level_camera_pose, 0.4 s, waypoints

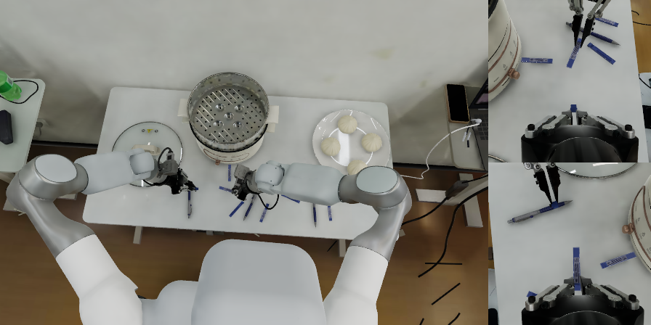R -24 1326 388, -41 90 13, 32 1 95, 10. L -169 1318 395, 49 87 2, 3 0 -100, 9. Camera 1381, 1 93 35, 100 -1 0
R494831347459590513532501595010 L458830349549587502503500400009

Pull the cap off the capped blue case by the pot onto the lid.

R497834353476591533580499560000 L431826363546588514529500404000
